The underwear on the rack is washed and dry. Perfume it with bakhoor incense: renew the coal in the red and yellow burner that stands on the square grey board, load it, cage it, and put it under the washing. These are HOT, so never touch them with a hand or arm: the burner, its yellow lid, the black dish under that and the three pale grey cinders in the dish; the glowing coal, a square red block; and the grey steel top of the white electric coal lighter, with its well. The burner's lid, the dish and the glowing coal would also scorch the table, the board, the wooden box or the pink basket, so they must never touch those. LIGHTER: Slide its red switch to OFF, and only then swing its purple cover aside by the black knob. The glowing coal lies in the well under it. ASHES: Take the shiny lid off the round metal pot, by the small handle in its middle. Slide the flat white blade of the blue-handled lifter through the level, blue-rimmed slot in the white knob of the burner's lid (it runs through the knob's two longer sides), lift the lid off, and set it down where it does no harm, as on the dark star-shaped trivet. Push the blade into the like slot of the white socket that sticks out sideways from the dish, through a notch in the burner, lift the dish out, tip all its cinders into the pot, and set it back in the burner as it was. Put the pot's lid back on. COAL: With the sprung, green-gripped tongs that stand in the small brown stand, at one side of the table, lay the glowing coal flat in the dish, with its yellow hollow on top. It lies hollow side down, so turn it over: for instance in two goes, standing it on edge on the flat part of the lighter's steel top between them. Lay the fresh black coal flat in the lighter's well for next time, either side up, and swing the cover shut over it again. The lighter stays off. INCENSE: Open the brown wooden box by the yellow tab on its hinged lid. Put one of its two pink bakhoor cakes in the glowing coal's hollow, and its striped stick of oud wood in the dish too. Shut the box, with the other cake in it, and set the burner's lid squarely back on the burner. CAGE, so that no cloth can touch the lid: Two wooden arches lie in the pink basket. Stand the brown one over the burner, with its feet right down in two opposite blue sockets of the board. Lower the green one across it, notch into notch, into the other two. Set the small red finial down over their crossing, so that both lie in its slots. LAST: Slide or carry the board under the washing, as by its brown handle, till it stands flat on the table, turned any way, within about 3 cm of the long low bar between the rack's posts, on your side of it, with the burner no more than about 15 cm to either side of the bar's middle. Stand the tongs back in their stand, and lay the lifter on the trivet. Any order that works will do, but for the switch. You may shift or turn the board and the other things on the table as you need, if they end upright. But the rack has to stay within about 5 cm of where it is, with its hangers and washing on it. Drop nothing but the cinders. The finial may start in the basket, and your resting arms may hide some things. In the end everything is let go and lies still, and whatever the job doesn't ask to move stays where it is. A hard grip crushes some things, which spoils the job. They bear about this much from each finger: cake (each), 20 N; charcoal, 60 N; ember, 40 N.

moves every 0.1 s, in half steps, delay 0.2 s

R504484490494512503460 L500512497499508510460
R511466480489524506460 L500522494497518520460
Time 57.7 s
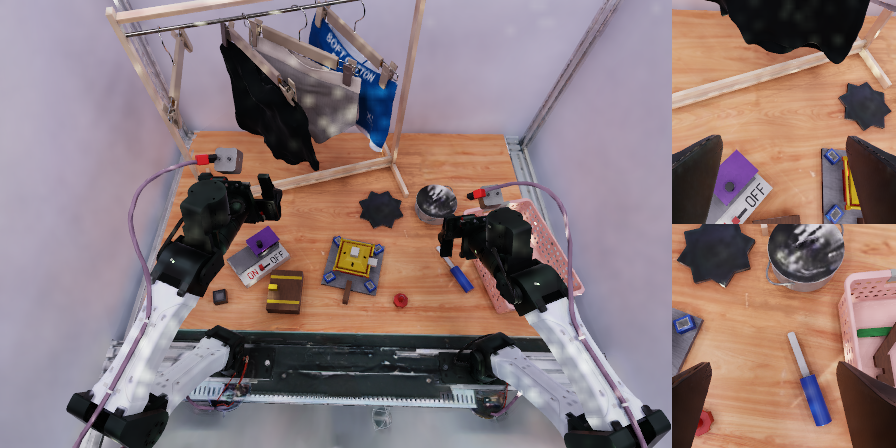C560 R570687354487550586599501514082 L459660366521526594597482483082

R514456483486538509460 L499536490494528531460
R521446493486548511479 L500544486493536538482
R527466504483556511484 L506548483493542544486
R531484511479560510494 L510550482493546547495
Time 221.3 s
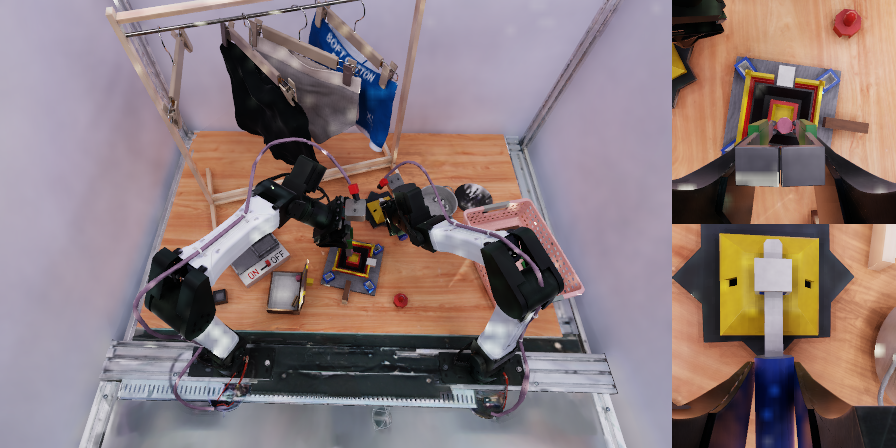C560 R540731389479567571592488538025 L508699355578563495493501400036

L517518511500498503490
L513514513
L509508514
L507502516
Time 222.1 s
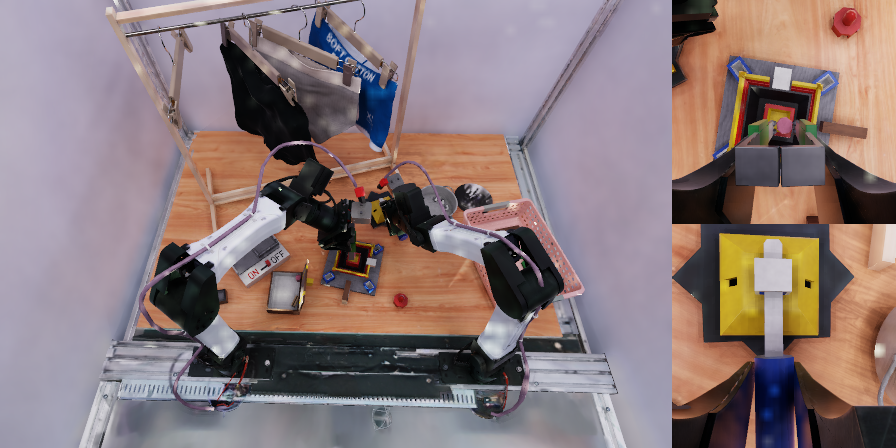C560 R540731389479567571592488538025 L510701355577564495494499400036

L504502510
L503500506
L501496504
L501496501
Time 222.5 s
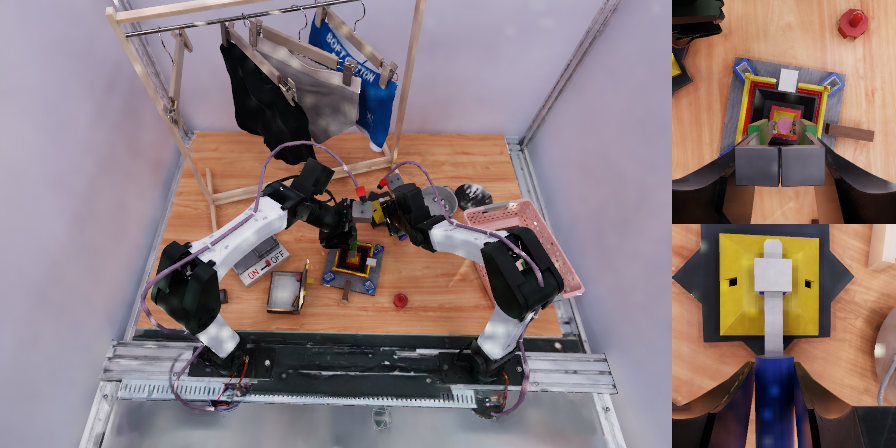C560 R540731389479567571592488538025 L510702356577564496494500400036

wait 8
L501504501500500497490
L500510503503502494490
L500516503503502494490
L497524497
L494520494
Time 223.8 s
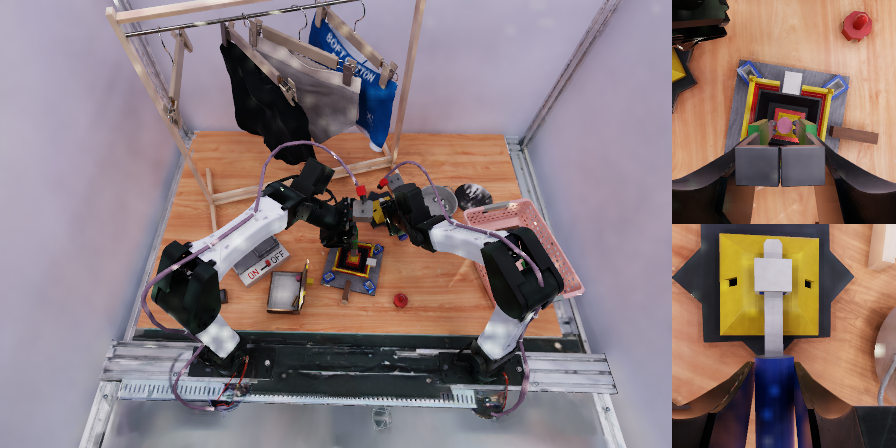C560 R540731389479567571592488538025 L511702357578563497494502400036

L494518494
L494518494
L494522494
L493524493
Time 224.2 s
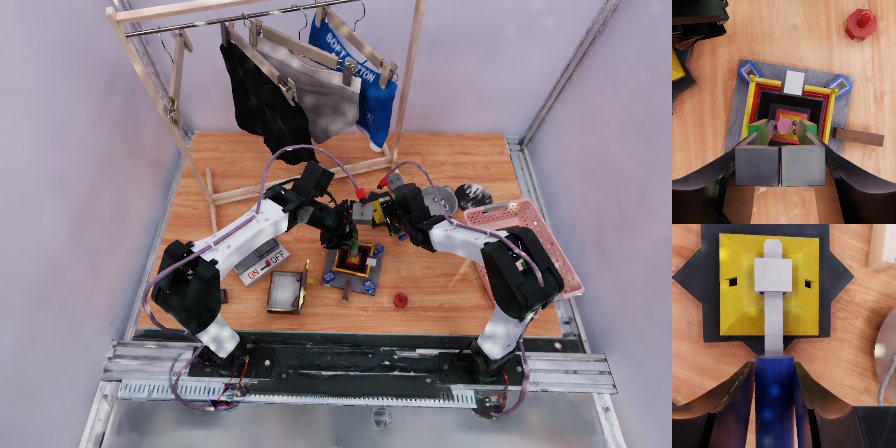C560 R540731389479567571592488538025 L511705357578563497494502400036

L494516494
L494512494
L494508494
L494508494
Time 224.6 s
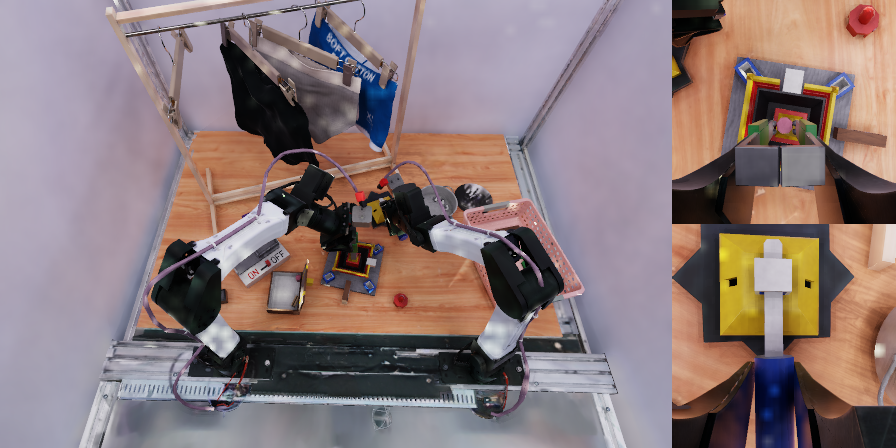C560 R540731389479567571592488538025 L511706357578563497494502400036

L493508493
L493508493
L493506493
L493504493
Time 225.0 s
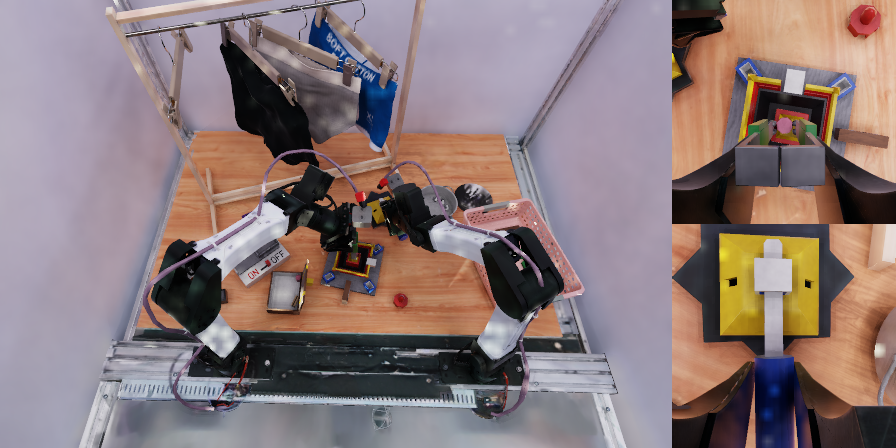C560 R540731389479567571592488538025 L511707357578562497494503400036

L492502494
L497494497
L497496497
L497496497
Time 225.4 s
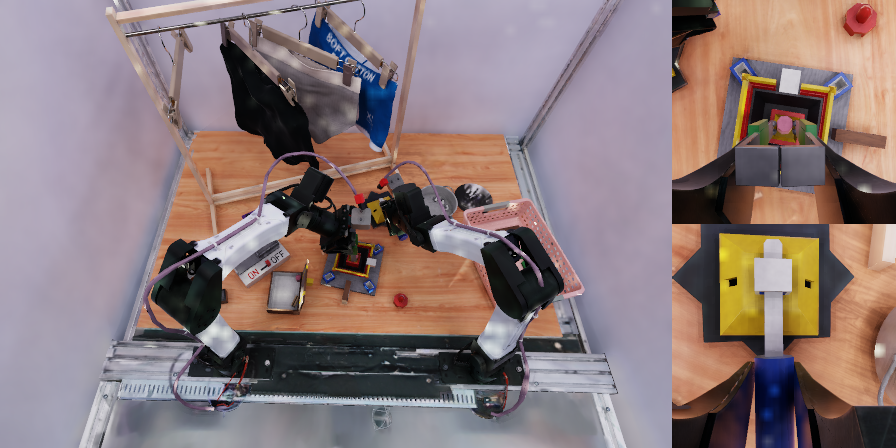C560 R540731389479567571592488538025 L511708356578562496493502400036

L499496496
L499496496
L500496497
hold
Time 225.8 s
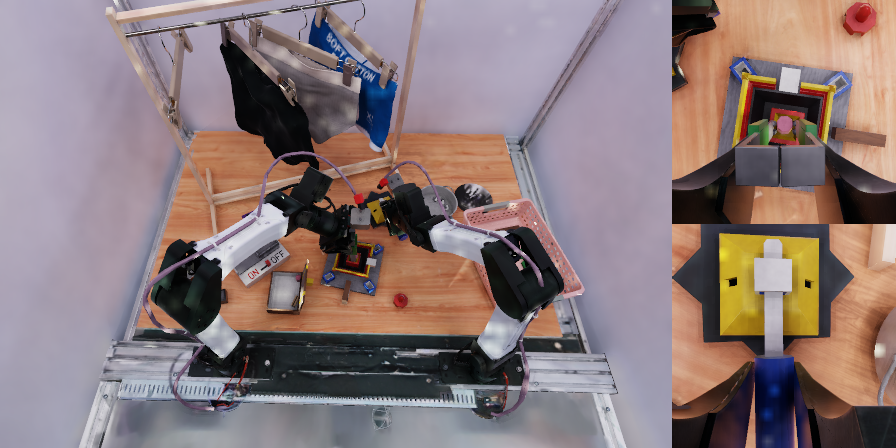C560 R540731389479567571592488538025 L510707356578562496493502400036

hold
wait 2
L500500503499500501514
L500500503499500501508
L501500501499500501507
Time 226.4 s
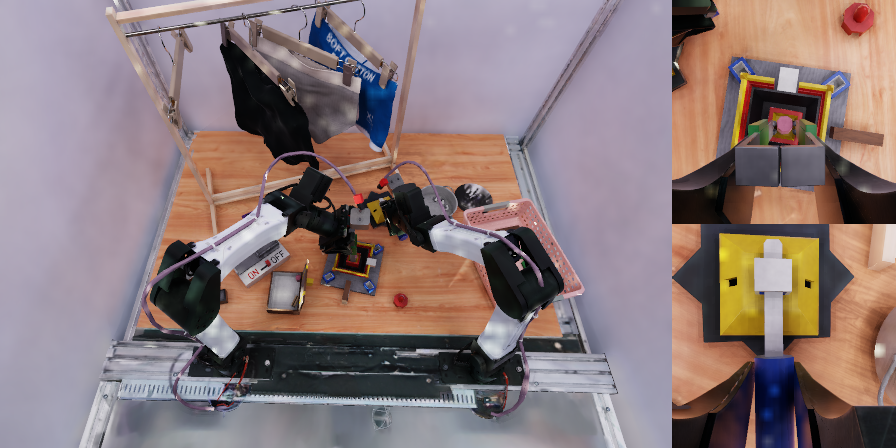C560 R540731389479567571592488538025 L510707355578562495493501400042

L503498503
L503498506
L503498506
L504498507
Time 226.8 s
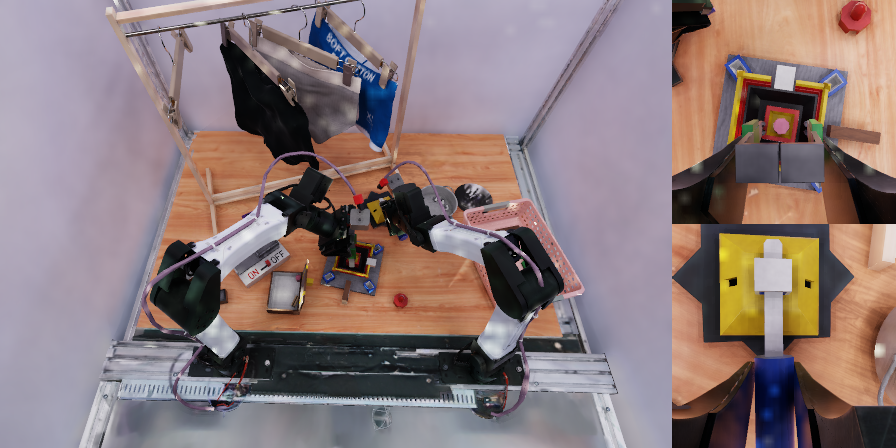C560 R540731389479567571592488538025 L510707355578563495493501400046

L503480506
L503466506
L496454501500496500500
L487452499499492501500
L462452493496478501500
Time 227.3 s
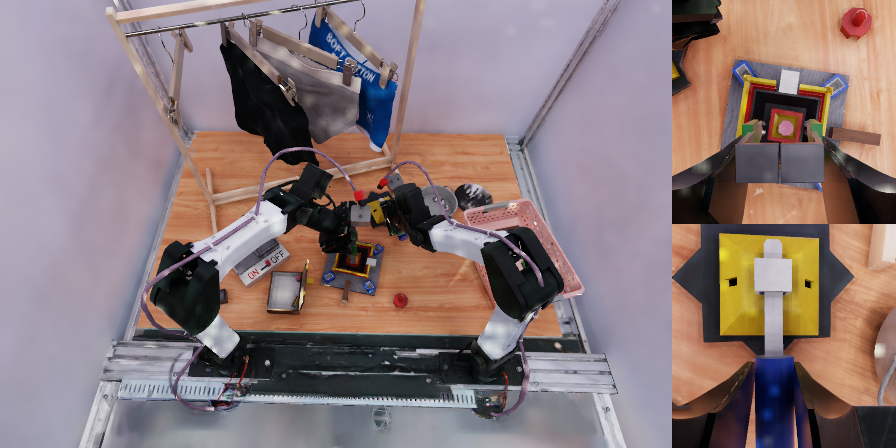C560 R540731389479567571592488538025 L511702356579562496493503400046

L439442490496464501500
L421434492499452501500
L411444490497444503500
L408472490490440507500
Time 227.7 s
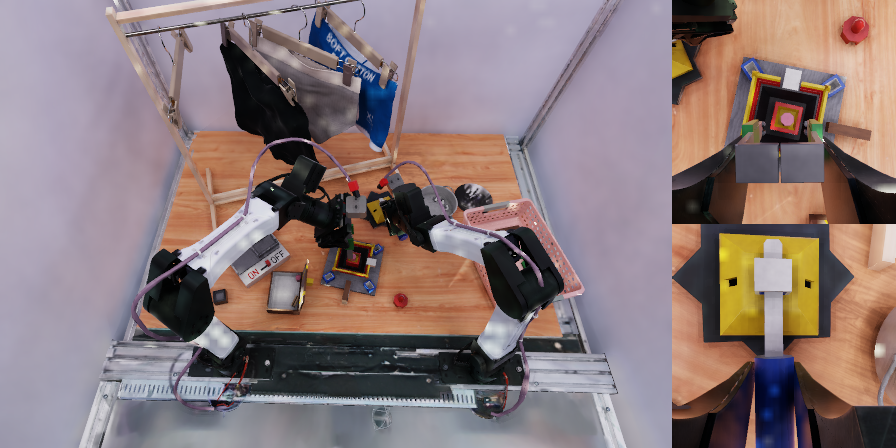C560 R540731389479567571592488538025 L505692356580560505504503400046

L407494492486438509500
L407504497484438510500
L407504497486436509500
L407502497489436509500
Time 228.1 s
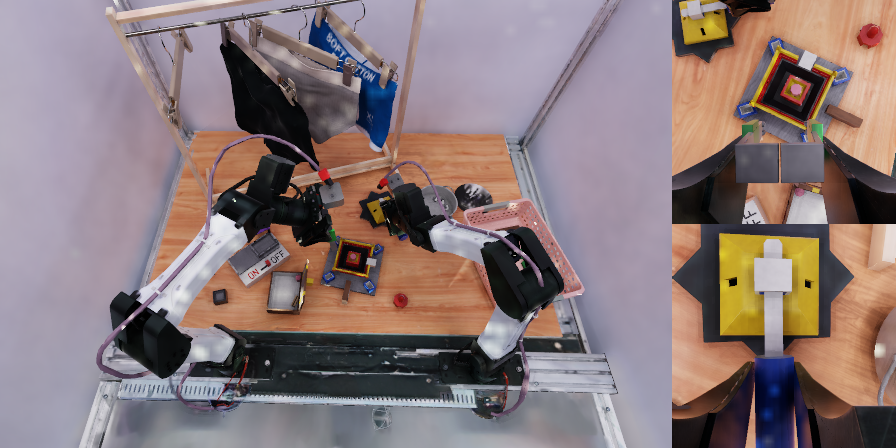C560 R540731389479567571592488538025 L493684355577559524529502404046

L407502497490436507500
L405508499490436507460
L404510500490436507460
L404516500490436507466
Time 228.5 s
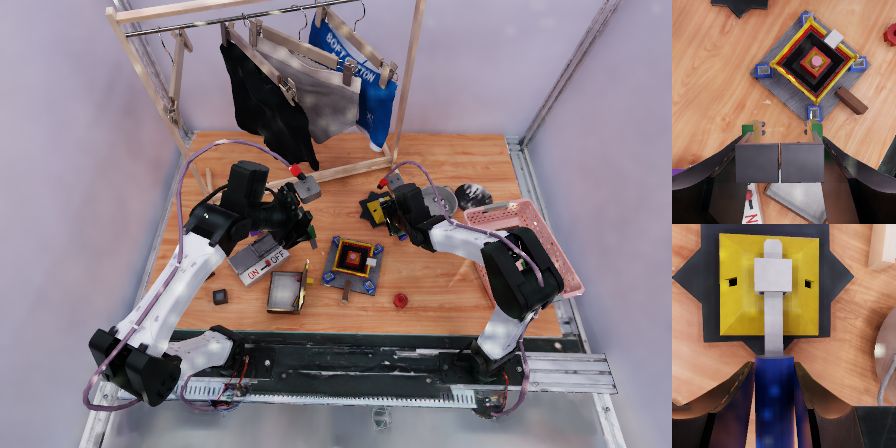C560 R540731389479567571592488538025 L479680354566560545556500417033

L404518500489436506470
L404522500490434504470
L404522500490434504470
L404526500492436506490
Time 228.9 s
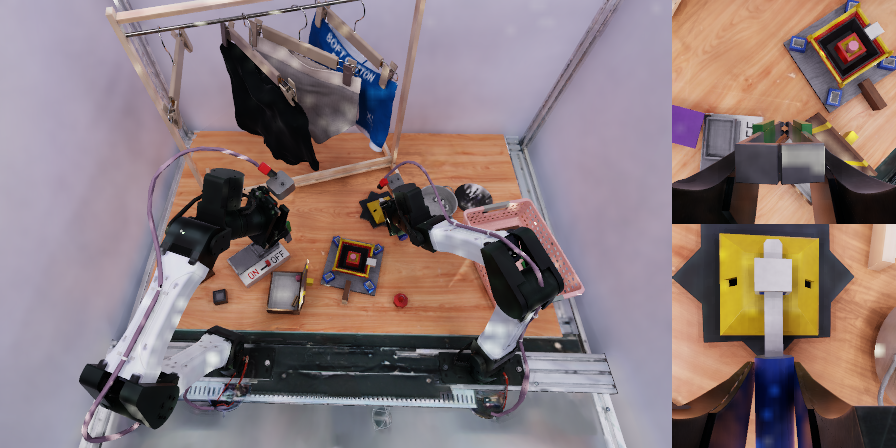C560 R540731389479567571592488538025 L466678353551562560577499436031

L402526502493436504490
L402530502493436504490
L402532499493436504490
L404532500493436504490
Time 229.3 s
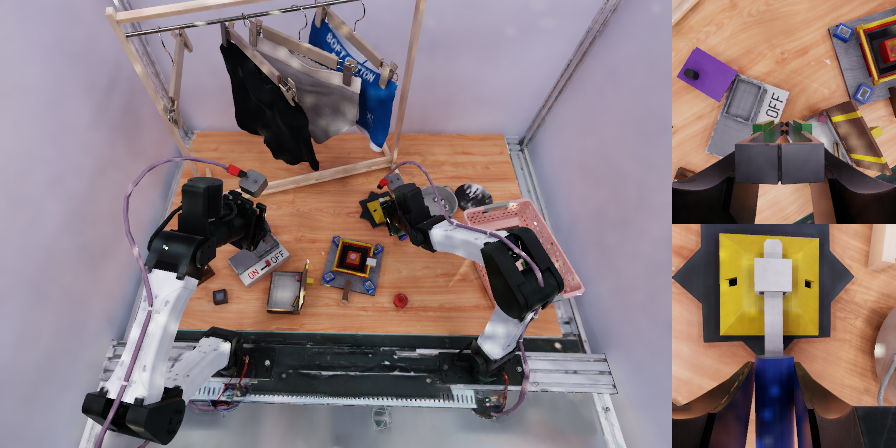C560 R540731389479567571592488538025 L453679353532563571592498460031

L402534499493436504490
L402538499493436504490
L402540499496436504490
L404540497496438504490
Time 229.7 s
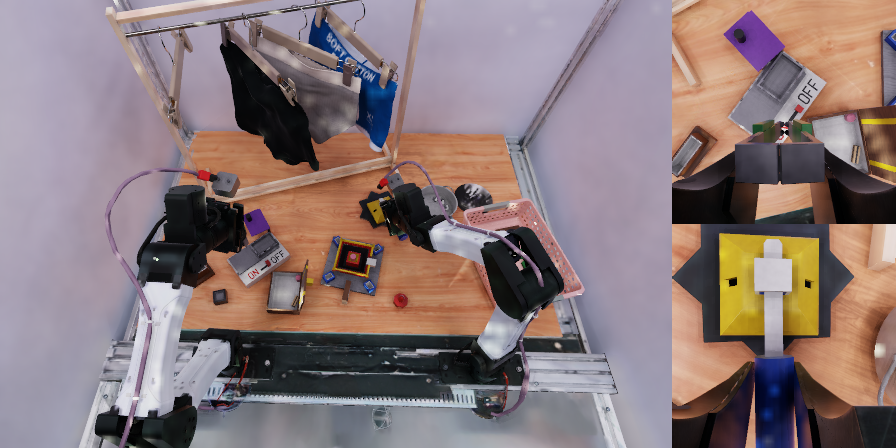C560 R540731389479567571592488538025 L441681352515564575599497483031

L402540499497438506490
L401540500499438504490
L401540503500436506490
L400542504503436506490
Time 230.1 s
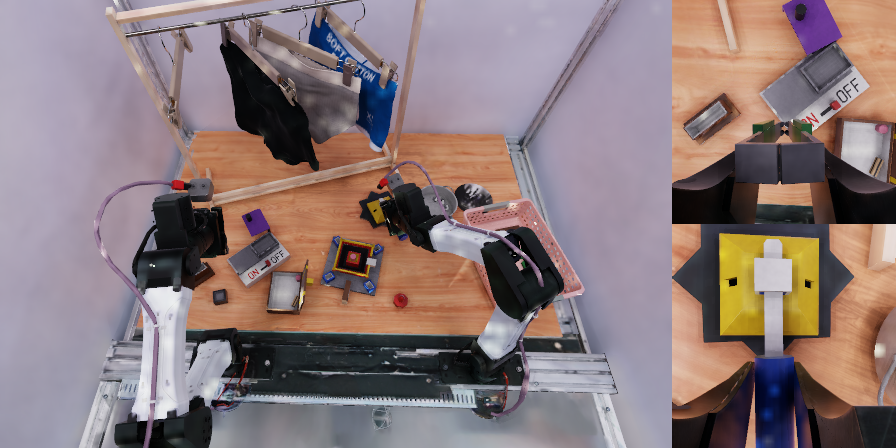C560 R540731389479567571592488538025 L429687350494568573599498510031

L400540507504436507490
L398546509506438508490
L397548507506438508490
L419536510506452508490
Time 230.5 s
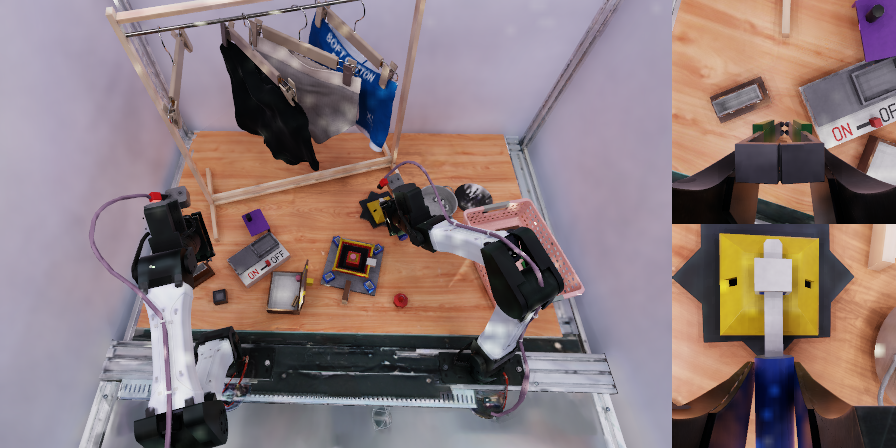C560 R540731389479567571592488538025 L415694348472569566592498540031

L428538510506458508490
L438536511507464510490
L446536509507468510490
L455536506506474508490
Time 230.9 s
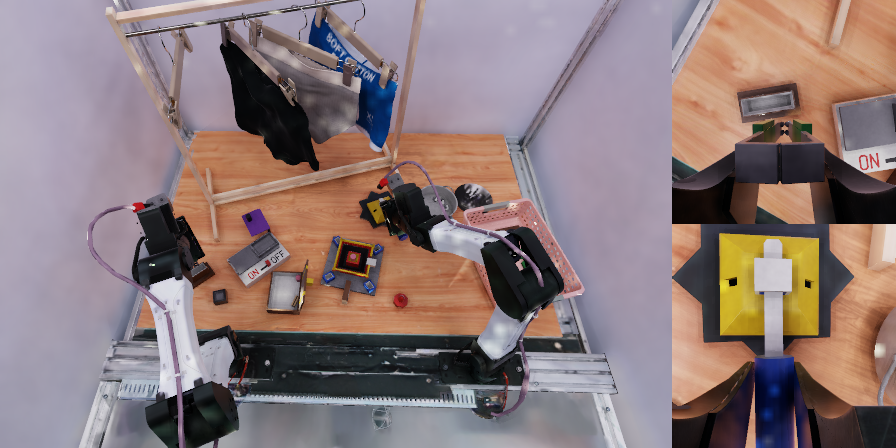C560 R540731389479567571592488538025 L407701348462570560584499554031

L465534507506480508490
L470534507506484508490
L475526506504486510490
L475520506504486510490
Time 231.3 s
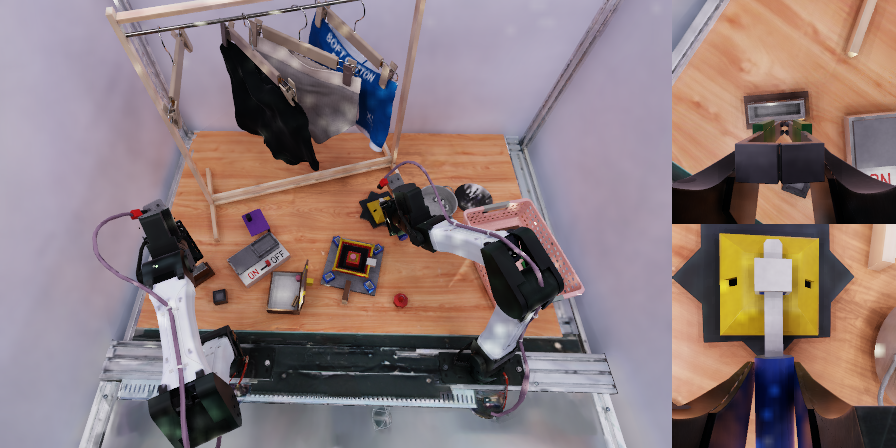C560 R540731389479567571592488538025 L405706349459570559582499558031

L475516506506486508490
L476522504506486508490
L479526501503486508490
L479526501503488508490
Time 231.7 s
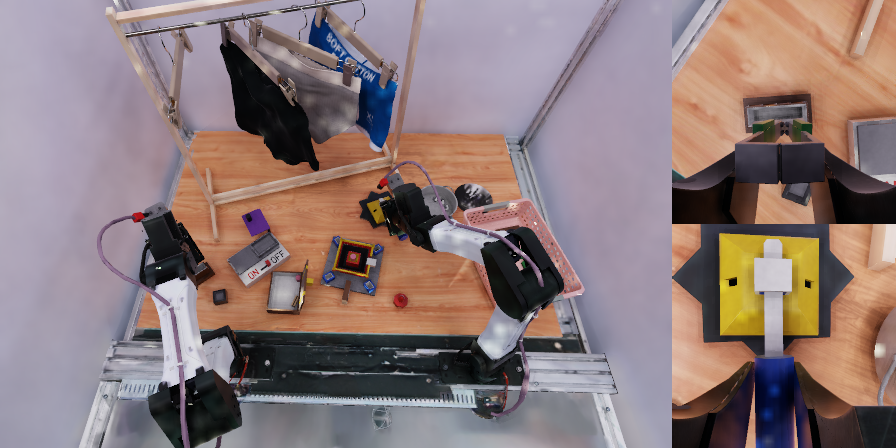C560 R540731389479567571592488538025 L405708349459569559581499559031

L476520501504488510490
L477514503506488508490
L479508501506488508490
L480504503504488510490
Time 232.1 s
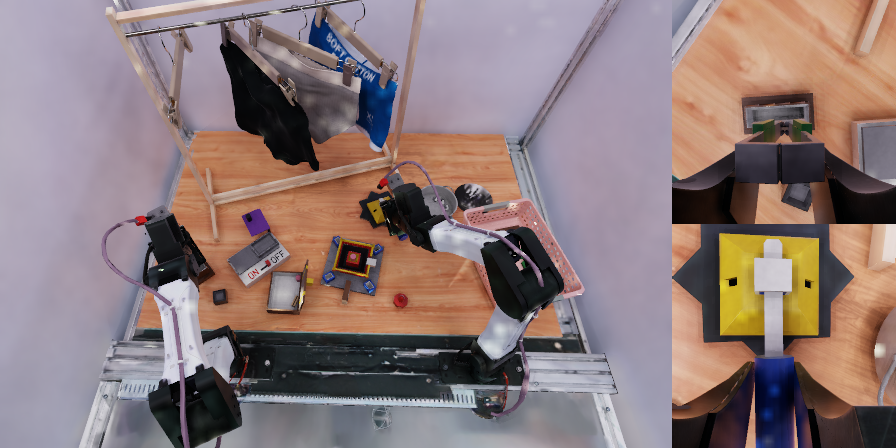C560 R540731389479567571592488538025 L405711349458570558581499559031

L482504501503490508490
L480504500503488508490
L483504500503490506490
L486502500503492506490
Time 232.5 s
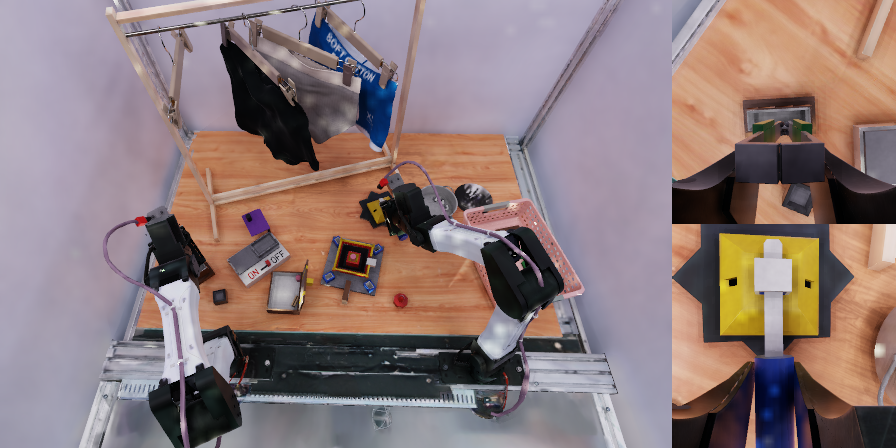C560 R540731389479567571592488538025 L404711349456569558580500560031

L492498500503496503490
L494498500
hold
hold
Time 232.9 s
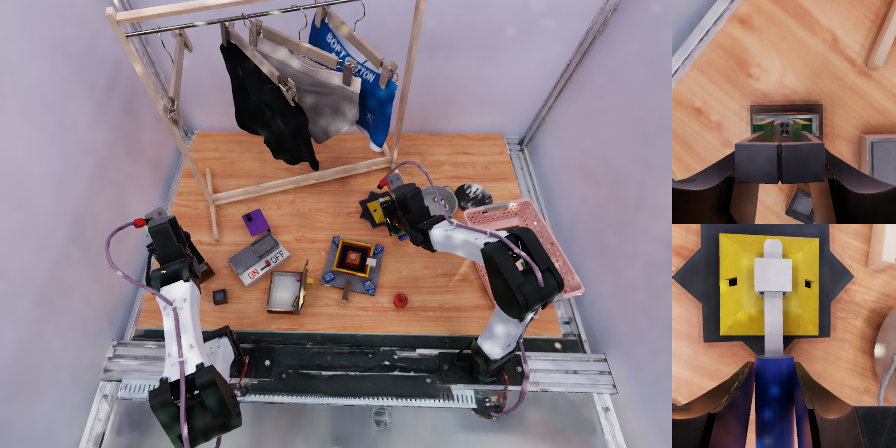C560 R540731389479567571592488538025 L402711349453567558578501563031

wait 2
L503504500
L503508503500500500490
L503514503
L501516501
L500516503
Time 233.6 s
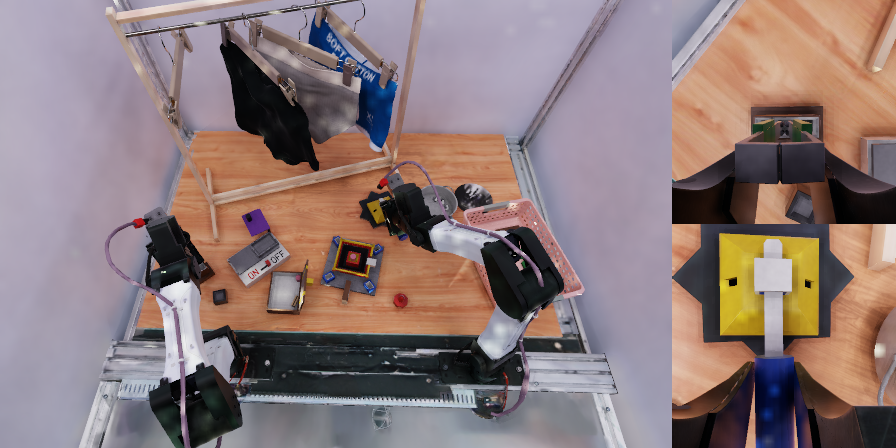C560 R540731389479567571592488538025 L402712349453567558578501563031

L500514503
L500514503
L500514503
L500514503
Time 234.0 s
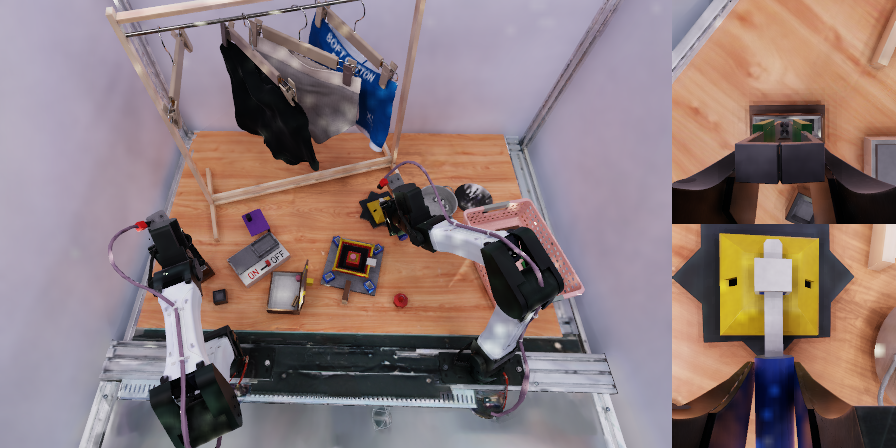C560 R540731389479567571592488538025 L402715349453567557577501563031

L500514503
L500510503
L500506503
hold
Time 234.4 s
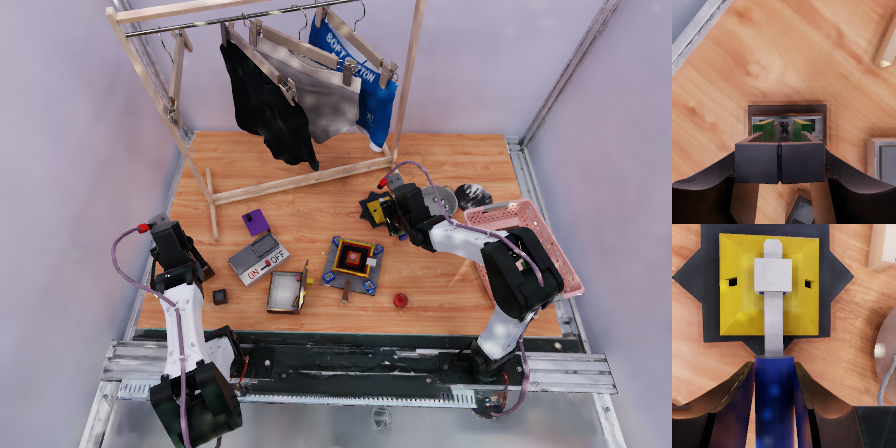C560 R540731389479567571592488538025 L402717349453567557577500563031

hold
hold
hold
L500510500
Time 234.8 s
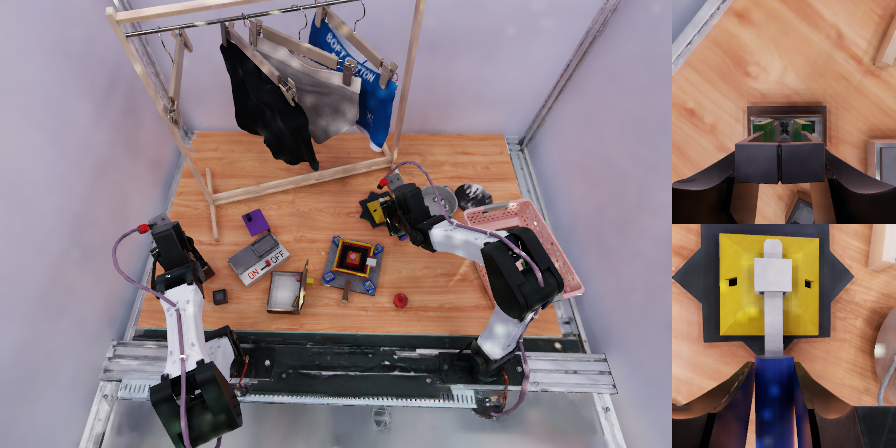C560 R540731389479567571592488538025 L402717349452566558577500563031

L500516500
L501522501
L501522501
L501522504
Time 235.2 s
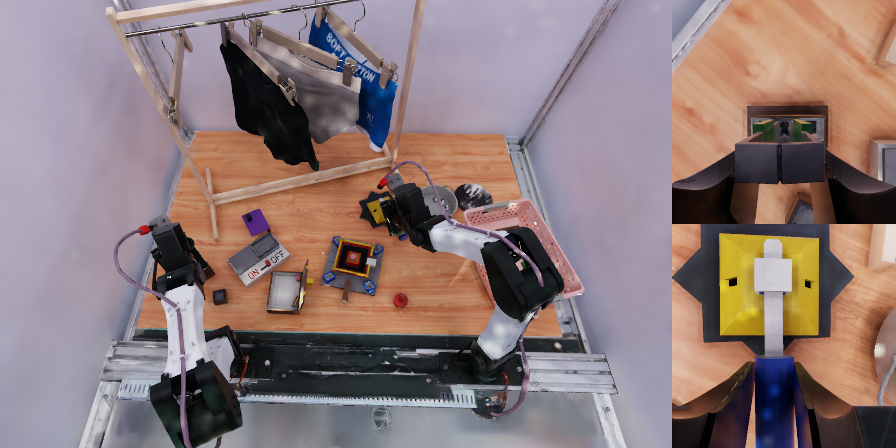C560 R540731389479567571592488538025 L402719349452567557577501564031

L501522504
L501516504
L501508504
L501504504501502501522
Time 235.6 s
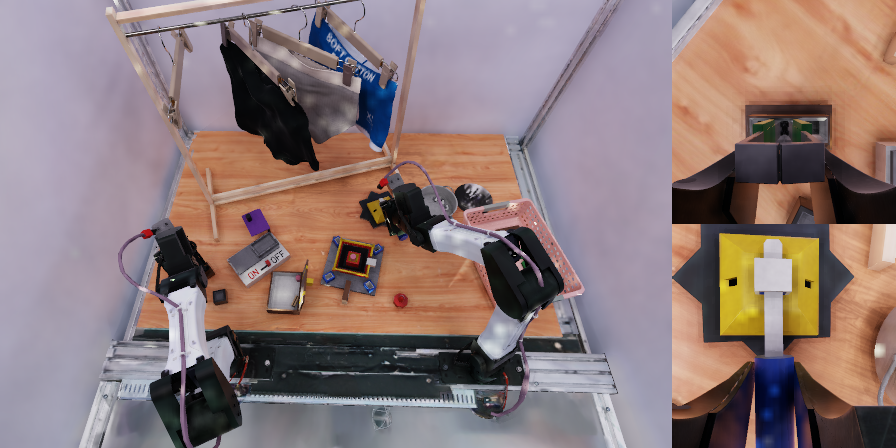C560 R540731389479567571592488538025 L402722349452566557577500564031

L503504503500502500522
L503504503500502500520
L506506500
L506506497
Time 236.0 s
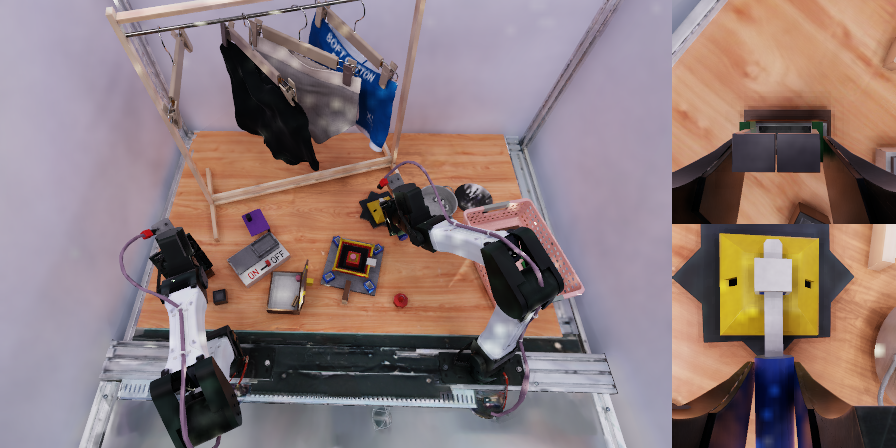C560 R540731389479567571592488538025 L401722349451565558577500564053

L504506499
L504504499
L504504499499502499520
L503502500499502499520
